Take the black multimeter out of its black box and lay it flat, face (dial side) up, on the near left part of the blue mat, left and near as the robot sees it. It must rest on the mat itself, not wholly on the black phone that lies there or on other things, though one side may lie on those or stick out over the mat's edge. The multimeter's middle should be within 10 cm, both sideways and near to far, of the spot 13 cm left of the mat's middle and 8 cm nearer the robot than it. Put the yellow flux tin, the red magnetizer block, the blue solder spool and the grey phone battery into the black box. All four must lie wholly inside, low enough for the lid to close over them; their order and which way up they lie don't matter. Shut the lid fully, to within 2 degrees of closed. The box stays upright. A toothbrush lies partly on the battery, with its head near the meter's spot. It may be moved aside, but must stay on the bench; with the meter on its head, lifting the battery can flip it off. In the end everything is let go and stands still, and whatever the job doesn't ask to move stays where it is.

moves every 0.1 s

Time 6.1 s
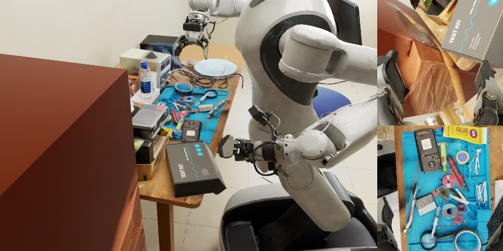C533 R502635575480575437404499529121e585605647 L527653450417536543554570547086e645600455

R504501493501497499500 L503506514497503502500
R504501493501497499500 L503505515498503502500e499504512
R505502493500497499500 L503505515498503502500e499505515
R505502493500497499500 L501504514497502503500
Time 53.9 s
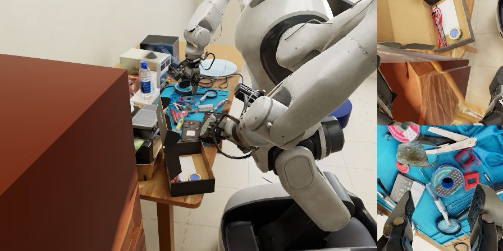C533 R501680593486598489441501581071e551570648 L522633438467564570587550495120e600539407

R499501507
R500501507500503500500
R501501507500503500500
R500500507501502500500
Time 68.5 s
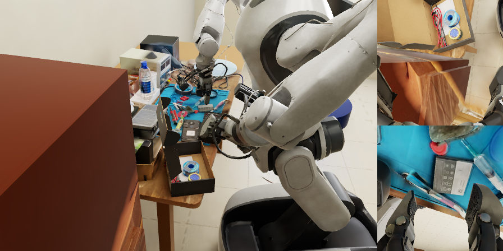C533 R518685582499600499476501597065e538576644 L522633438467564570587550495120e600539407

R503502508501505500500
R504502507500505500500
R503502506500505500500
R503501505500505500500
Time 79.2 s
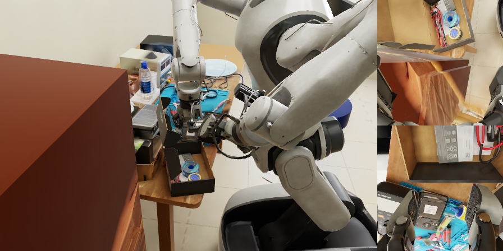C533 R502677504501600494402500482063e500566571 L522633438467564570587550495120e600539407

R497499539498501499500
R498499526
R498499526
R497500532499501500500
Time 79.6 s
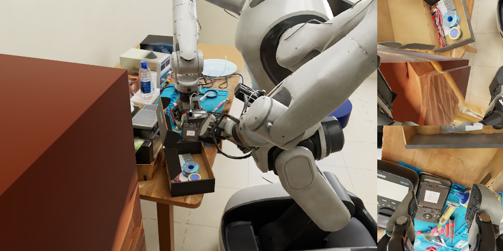C533 R501677516502600492402501482063e500563582 L522633438467564570587550495120e600539407

R497501539e504497536
R498500526500502500500
R499501525501502500500
R497501532501502501500
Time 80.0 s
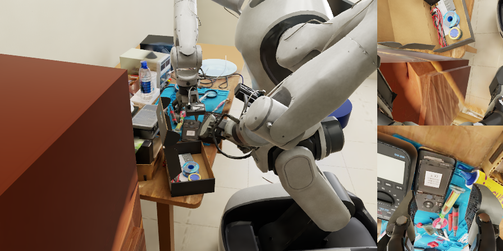C533 R500677528502600492401500484063e502562592 L522633438467564570587550495120e600539407

R497501539
R498500526
R498501525501502500500
R498502531501502500500
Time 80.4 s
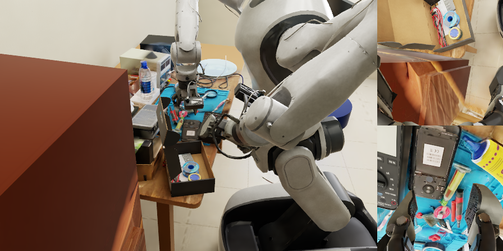C533 R499678540501600493401500486063e505560601 L522633438467564570587550495120e600539407

R498502538e512501533
R498501526500502500500e509502524
R499502525500503500500
R498503531501502500500
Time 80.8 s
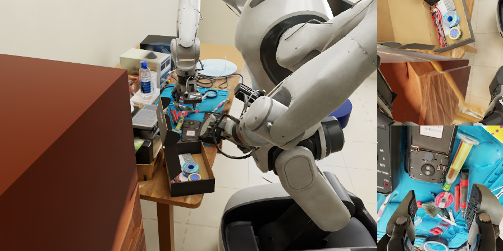C533 R499678552501600494401500488063e509560611 L522633438467564570587550495120e600539407

R498503538501503500500
R498502525
R499503525501503500500
R499504531
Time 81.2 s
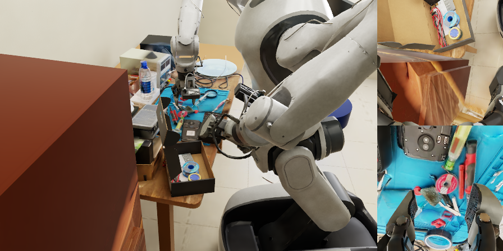C533 R498680564501600495400500490063e514559619 L522633438467564570587550495120e600539407

R499505537501503500500e520506529
R499503525e515506522
R500503524500503500495
R499504531501502500495
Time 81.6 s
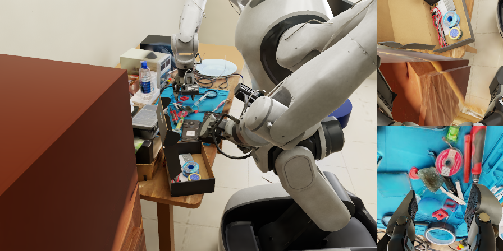C533 R498681576501600497400500493061e521561628 L522633438467564570587550495120e600539407

R499505537501503500500
R498503525
R498503525500503500500
R498504532501503500500
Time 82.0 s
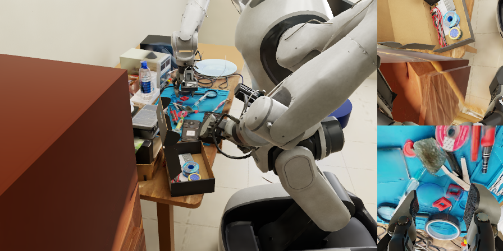C533 R498683588501600498400501495059e528562634 L522633438467564570587550495120e600539407

R497505536501504501500
R498504525e518509515
R499503520500502500495e515509513
R499503519501502500495
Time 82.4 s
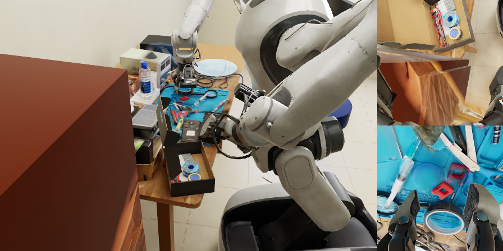C533 R497684598501600498400501498057e535564640 L522633438467564570587550495120e600539407

R498503518
R499502515
R499501512
R498501510
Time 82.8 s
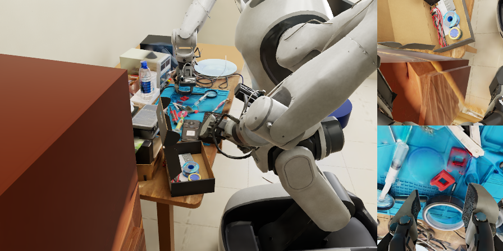C533 R497685603501600499400501499055e538565642 L522633438467564570587550495120e600539407

R498501508500501500500
R499501507
R500501507
R500501507
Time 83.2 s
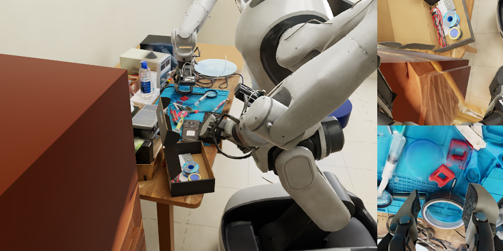C533 R497685606501600499400501499055e539566642 L522633438467564570587550495120e600539407

R499501507501501500500
R499501505
R499501503e504504503
Re504504503
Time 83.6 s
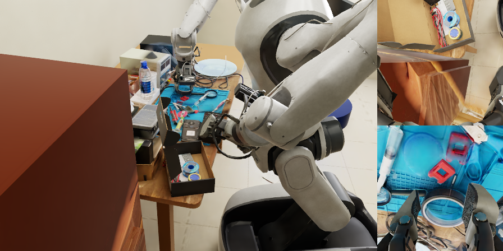C533 R497685608501600500400501500055e540566643 L522633438467564570587550495120e600539407

hold
hold
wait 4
R501508500
R501516500
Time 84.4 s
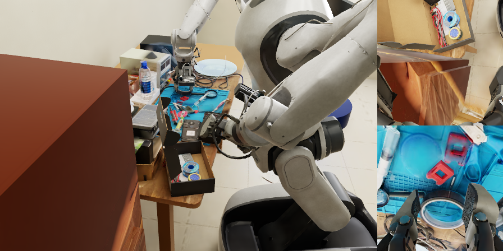C533 R496687608500600500400500500055e539568643 L522633438467564570587550495120e600539407

R502520501
R502520501
R502516501
R502512500
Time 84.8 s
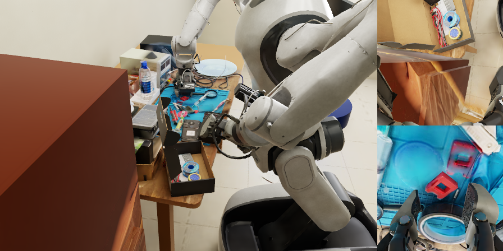C533 R497694608501600500400501500055e536571642 L522633438467564570587550495120e600539407

R500508500
R500505500
R500502500500500501460
R500501499500500501460
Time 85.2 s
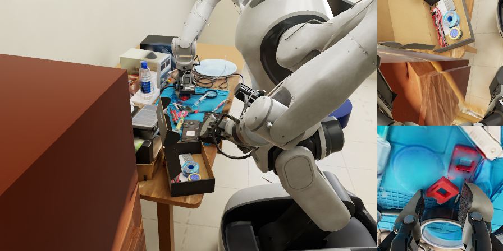C533 R497696608501600500400501500042e535572642 L522633438467564570587550495120e600539407

R499501500500501500465
R499501501500501500470
R499501501500500500470
R500501501500500501470
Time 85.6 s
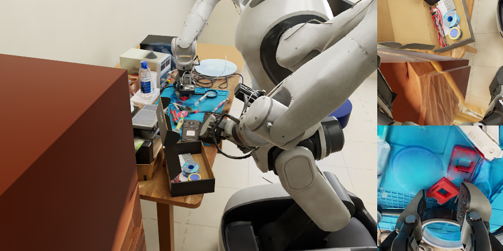C533 R497696608501600500400501500039e535572642 L522633438467564570587550495120e600539407

R500496501e506500504
R500491501
R499483500
R499477499
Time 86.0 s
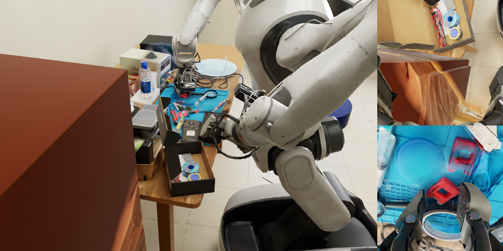C533 R497691608501600500400501500039e538570643 L522633438467564570587550495120e600539407

R498473499
R497471499
R497482499
R497493499
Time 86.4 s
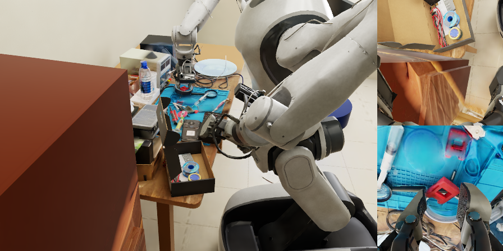C533 R497683608500600500400500500039e543567644 L522633438467564570587550495120e600539407

hold
hold
hold
R501498484500499499490
R501497470
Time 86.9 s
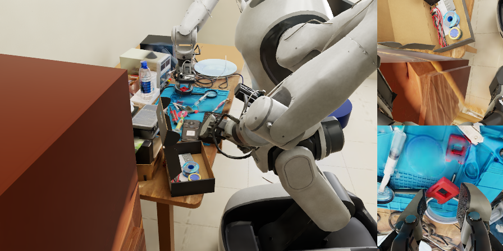C533 R497683604500600500400500501039e541566643 L522633438467564570587550495120e600539407

R501498472500497500490
R503499473500496500490
R502498468
R502497463500497500490
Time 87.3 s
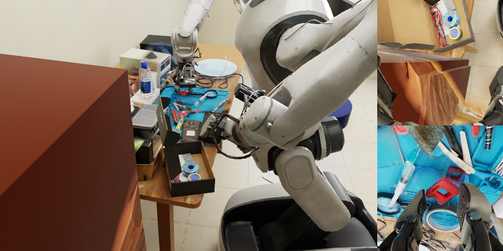C533 R497681592500600499400500498039e533564639 L522633438467564570587550495120e600539407

R502499477500497499490
R503499477500496499490
R501498470
R501497462500496500490
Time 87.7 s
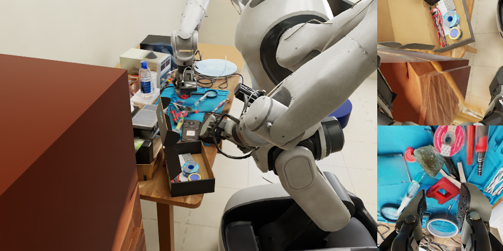C533 R497680583500600499400500496039e526563633 L522633438467564570587550495120e600539407

R502499477500497500490e485503488
R502499477501497500490e486504488
R502498469500498500490
R502497461499496500490
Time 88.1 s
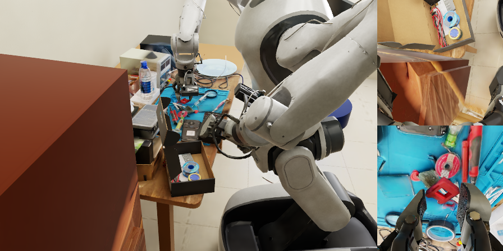C533 R498679570500600499400500493039e518563626 L522633438467564570587550495120e600539407

R502499477500497500490
R501499477
R501499469500498500490
R501498461500496500490
